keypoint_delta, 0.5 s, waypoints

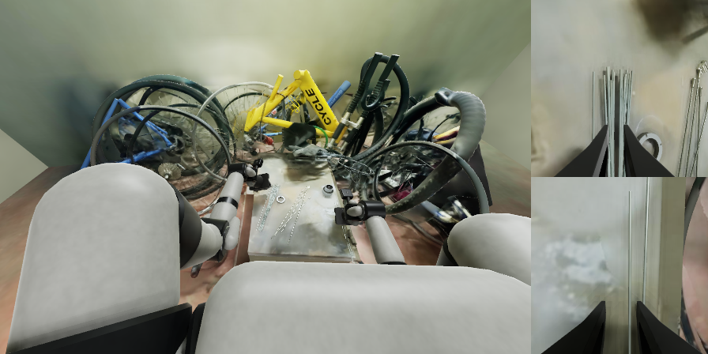R 332 664 386, 0 90 43, 100 1 -3, 23. L 19 622 539, 55 74 39, 84 -49 -23, 11. Base. Camera 935, 0 72 69, 100 0 0

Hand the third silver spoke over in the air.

R500500500523500499477500501 L500498500
